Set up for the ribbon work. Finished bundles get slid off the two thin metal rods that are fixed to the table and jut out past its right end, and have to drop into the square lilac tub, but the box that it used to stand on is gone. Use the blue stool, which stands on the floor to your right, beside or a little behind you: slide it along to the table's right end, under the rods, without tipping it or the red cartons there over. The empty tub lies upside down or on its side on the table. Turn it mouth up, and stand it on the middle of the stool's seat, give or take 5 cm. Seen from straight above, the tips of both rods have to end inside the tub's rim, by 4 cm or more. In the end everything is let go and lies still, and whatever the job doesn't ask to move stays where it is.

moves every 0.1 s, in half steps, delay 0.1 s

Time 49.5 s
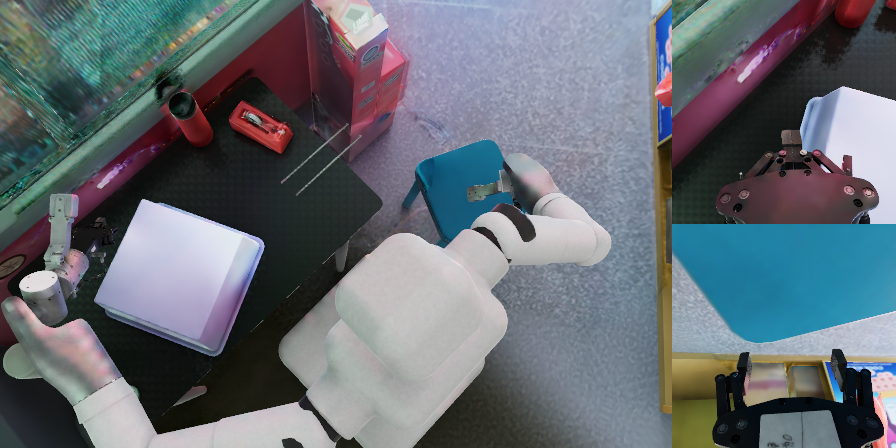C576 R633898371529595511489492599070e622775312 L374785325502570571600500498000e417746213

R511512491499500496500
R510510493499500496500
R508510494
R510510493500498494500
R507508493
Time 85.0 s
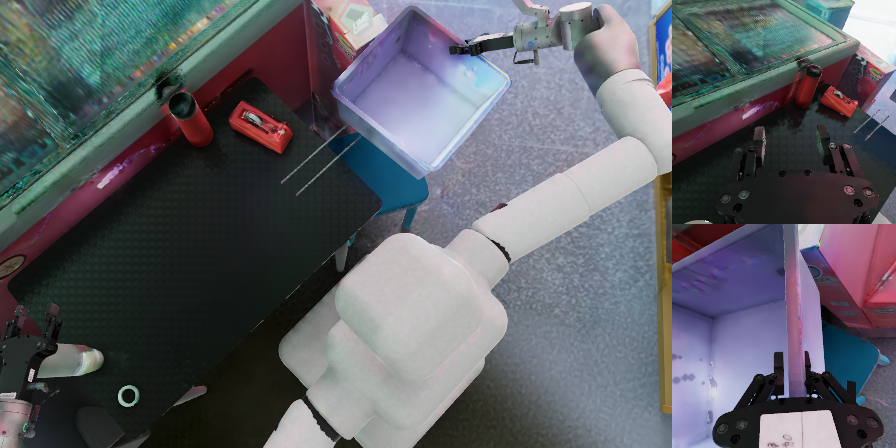C576 R566781423419555518552555565013e629715338 L378723273500528596598480506047e445713168

R542546514499510499490
R554558517499512496490
R534538508497506497490
R530542504497504497490
R533554504500506497490
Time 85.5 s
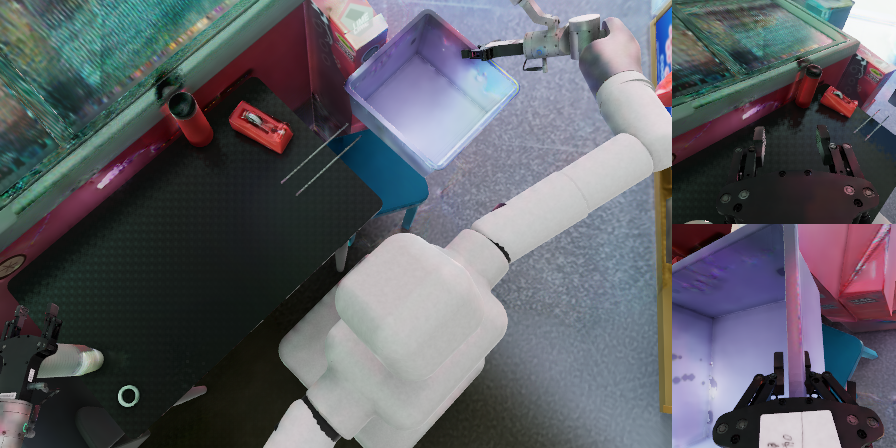C576 R575790426421556523557554562013e628717340 L378723273500528596598480506047e445713168

R540570503500508494490
R527546501499504496490
R523548497499504496490
R523558497
R528576491497504494490
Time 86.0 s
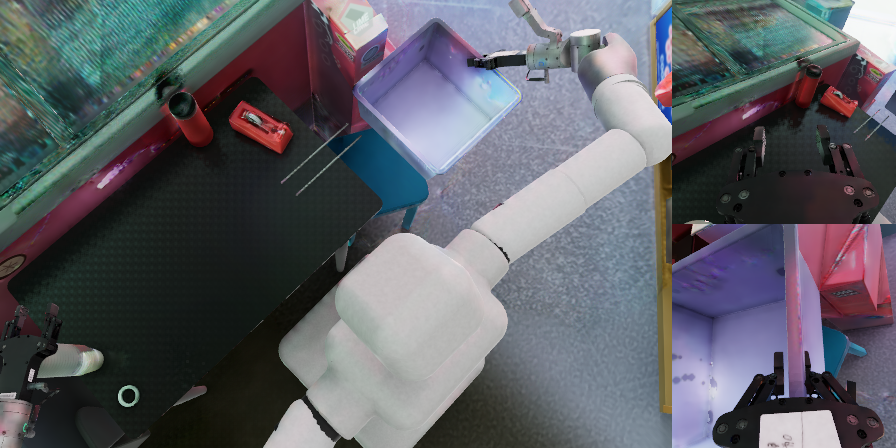C576 R581803427423558527560553560013e626720344 L378723273500528596598480506047e445713168

R518550493497502494490
R514548491500502494490
R514560491
R515578484497502494490
R510552487497502494490
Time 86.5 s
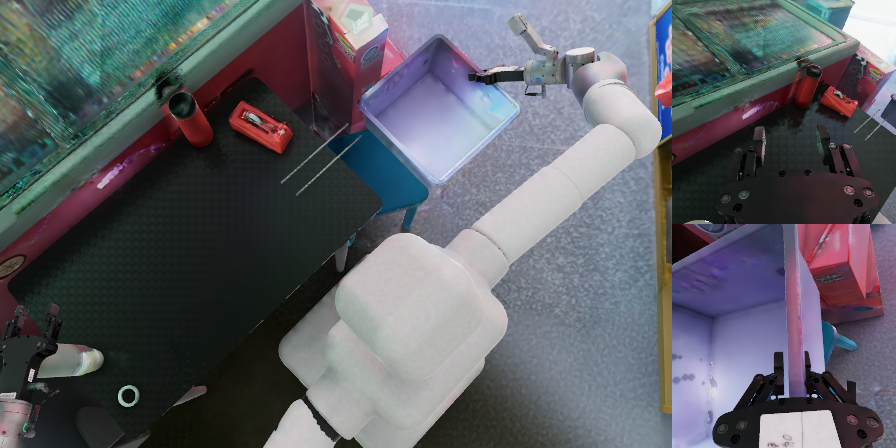C576 R585818425425560529563550559013e623725348 L378723273500528596598480506047e445713168

R503550489
R500560489500502497490
R498580479499502496490
R501552484
R494550483
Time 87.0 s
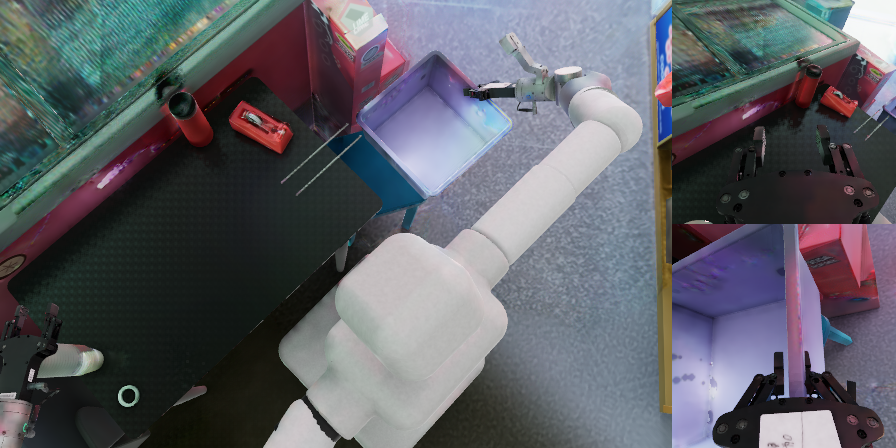C576 R585833422427562529565549558013e619732353 L378723273500528596598480506047e445713168

R489558486500504497490
R480574477
R487548482
R483546483499504499490
R476552487501506499490
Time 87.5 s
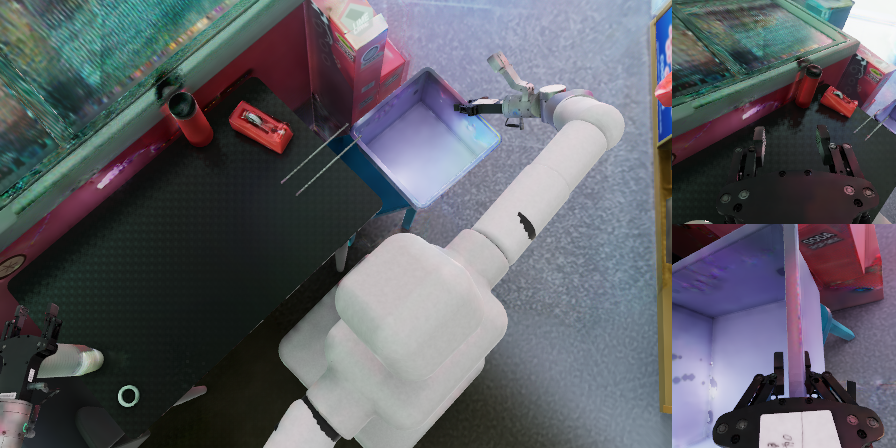C576 R581845419429562532567548557013e615738355 L378723273500528596598480506047e445713168

R460564475499504501490
R473544479
R474540483499504501490
R467544487500508500490
R449554478499506501490
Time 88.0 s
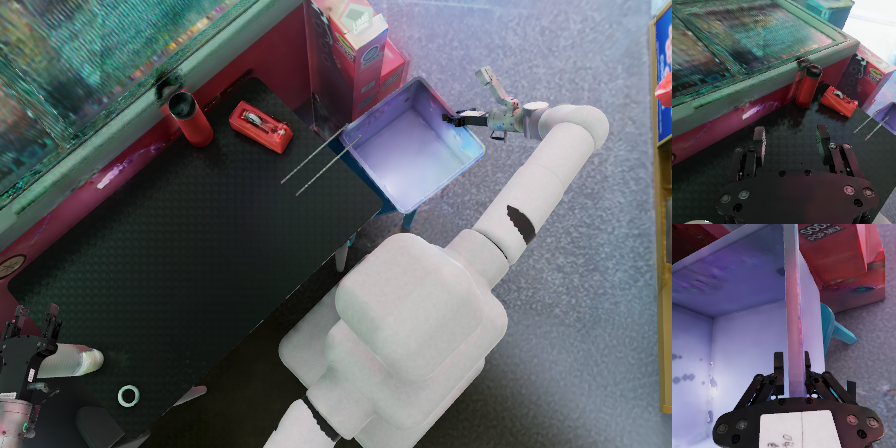C576 R574856416430562536570548554013e612745356 L378723273500528596598480506047e445713168

R463534483e494530494
R463532486499504504490e494530492
R462536490500508503490
R452542483
R460530486500504503490
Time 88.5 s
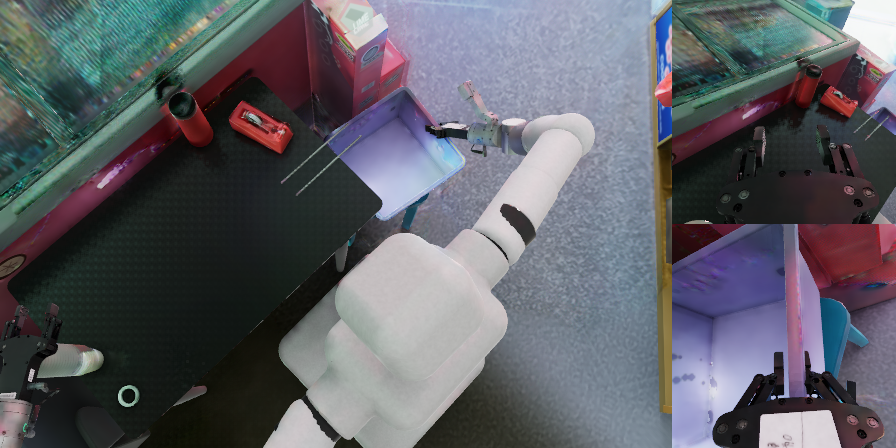C576 R562867412430560539571550550013e608754356 L378723273500528596598480506047e445713168

R470522493
R477518494
R477516494499502501490
R483512497
R486510497
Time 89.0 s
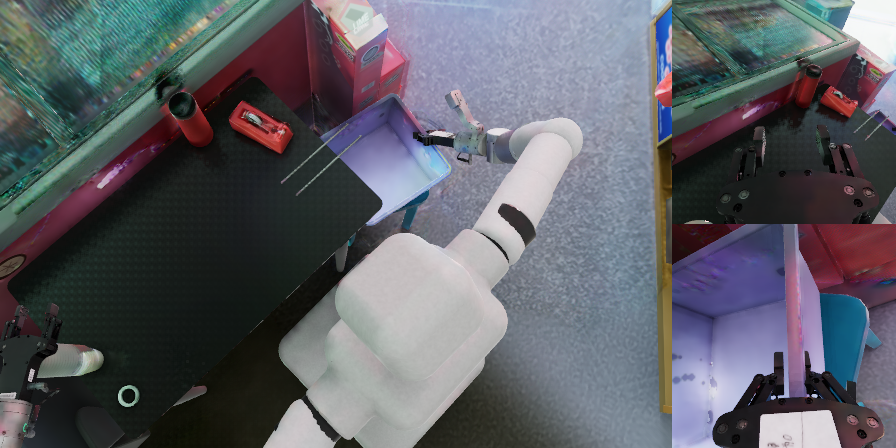C576 R556872410430559540571551548013e605758355 L378723273500528596598480506047e445713168

R490508499
R490508499501502501490
R489508500e503512492
R490510499
R494506500
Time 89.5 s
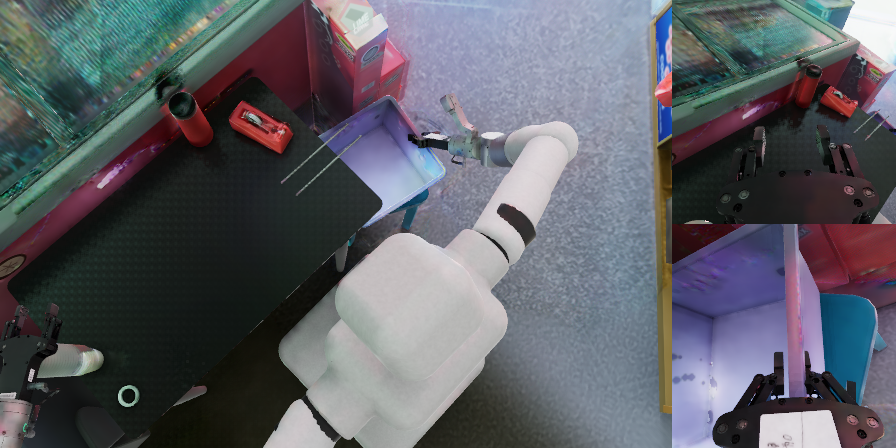C576 R553874409430559541571551548013e605761355 L378723273500528596598480506047e445713168

hold
hold
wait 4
R503504503
R506508506499502499490
R506508506
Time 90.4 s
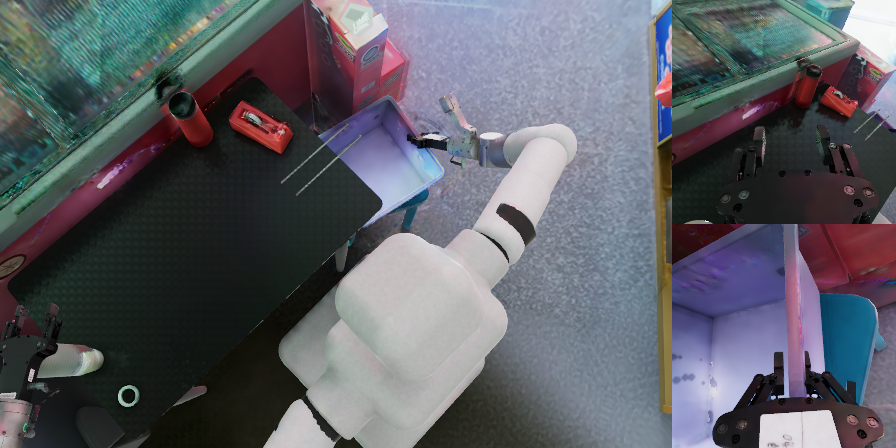C576 R553875410431559541572551548013e604762354 L378723273500528596598480506047e445713168

R506508506
R506510506
R504510504
R504510504500500497490
R504510507
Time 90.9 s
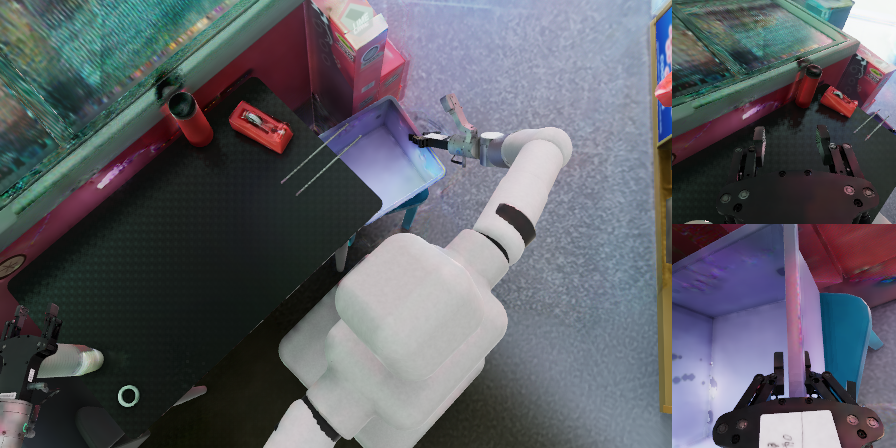C576 R555877411431560541572551547013e603764354 L378723273500528596598480506047e445713168

R504508504
R500510503
R500512500
R499514499
R500514500
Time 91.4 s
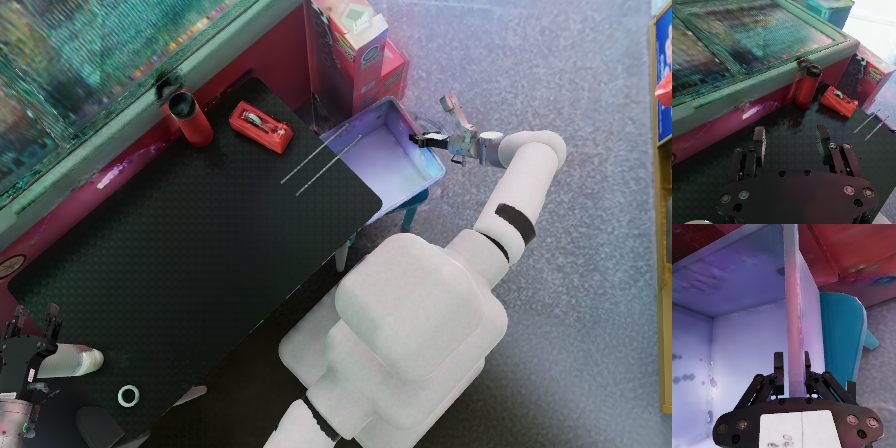C576 R555880412432560541573550547013e601767353 L378723273500528596598480506047e445713168

R500514500
R500500500
R500500500
hold
hold
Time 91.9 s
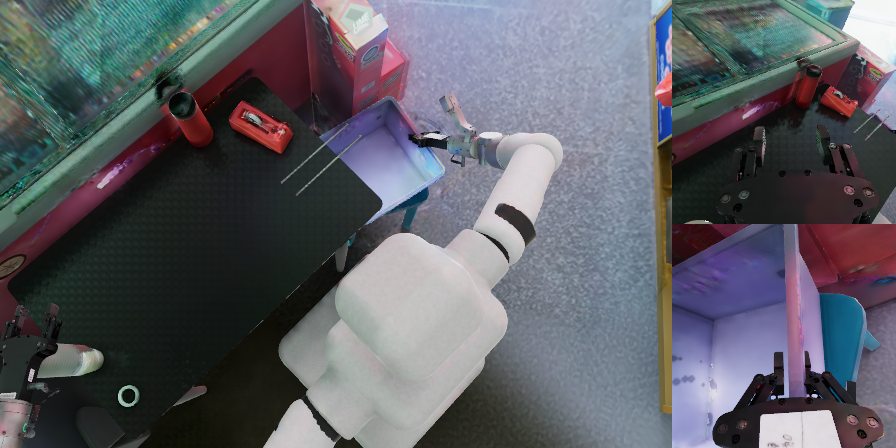C576 R555880413432560542573550547013e600768353 L378723273500528596598480506047e445713168

hold
hold
R501502499501500501526
R501502499501500501526
R501502499500500500522
R499500499500500500506
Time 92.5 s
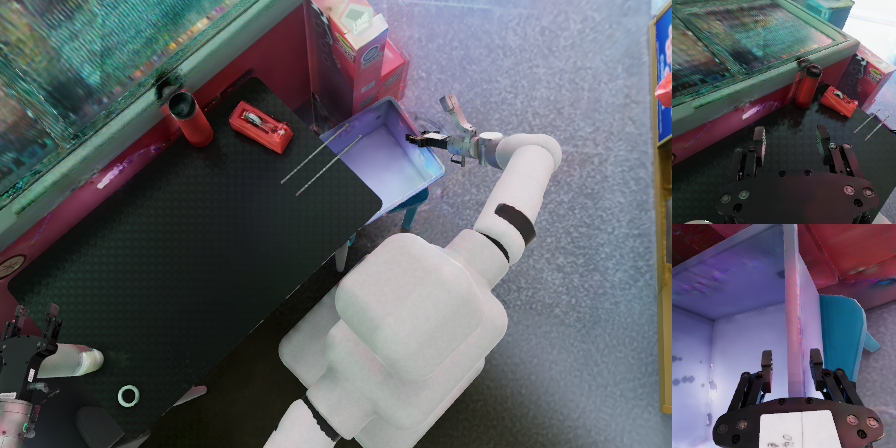C576 R555881413431559542572550548035e600769352 L378723273500528596598480506047e445713168

hold
hold
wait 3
R507484504
R516468510
R531444522
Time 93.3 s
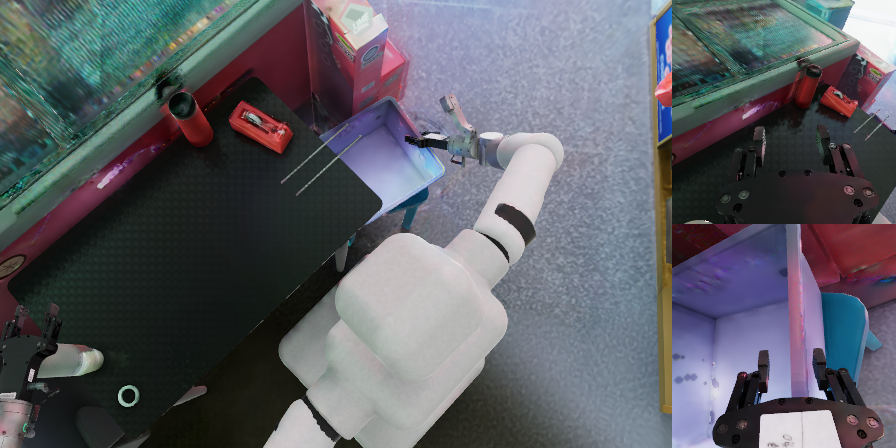C576 R555879412431559541572551548039e601766353 L378723273500528596598480506047e445713168

R538430527
R545416517
R548408505
R551402497
R551402494
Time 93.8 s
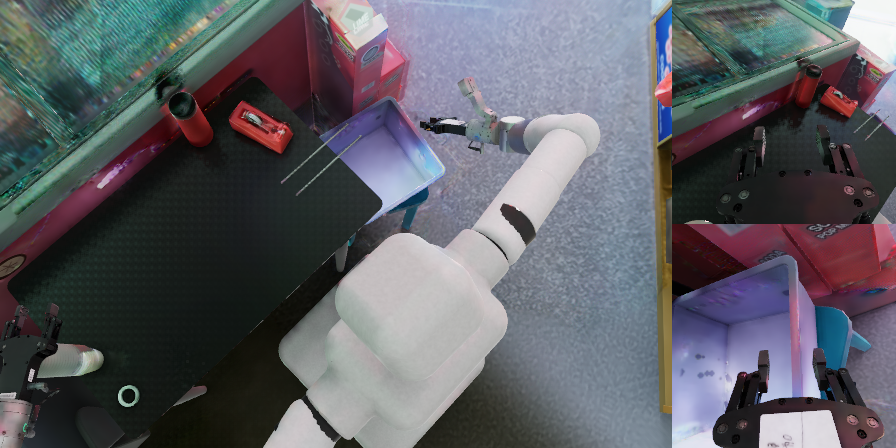C576 R565860415431559541572550548039e611750355 L378723273500528596598480506047e445713168

R533440496
R514478500
hold
hold
hold
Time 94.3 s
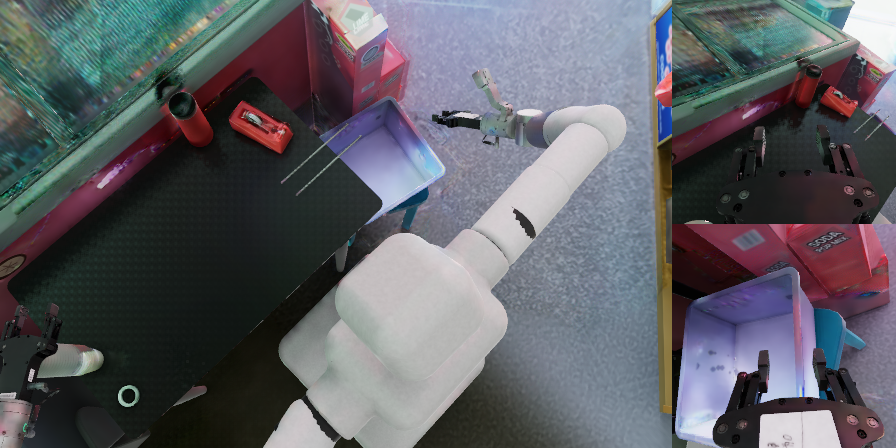C576 R570850415431559542572550548039e617739354 L378723273500528596598480506047e445713168

hold
hold
hold
hold
hold
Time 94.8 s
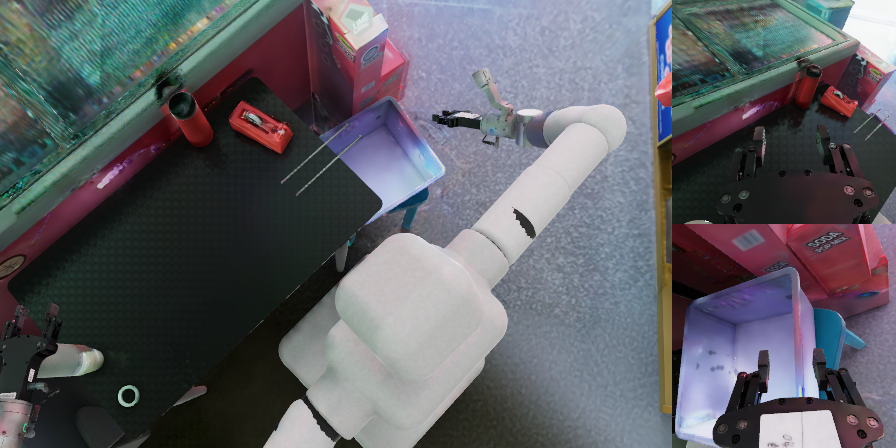C576 R570850415431559542572550548039e617739354 L378723273500528596598480506047e445713168

hold
hold
hold
hold
hold
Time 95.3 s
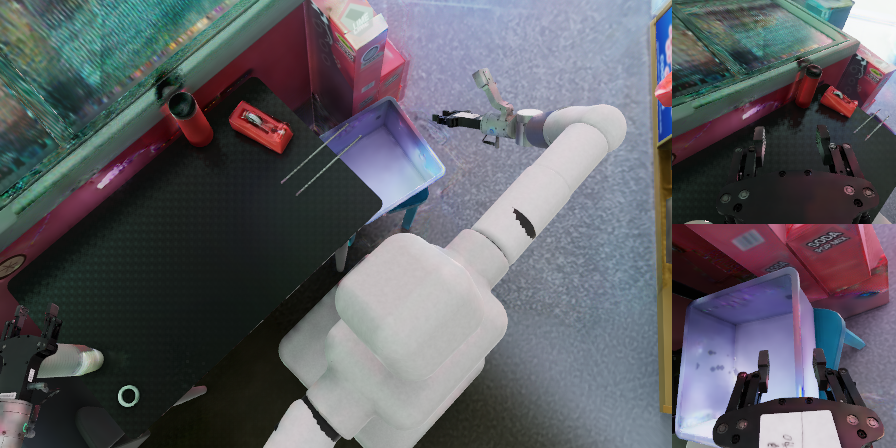C576 R570850415431559542572550548039e617739354 L378723273500528596598480506047e445713168

done
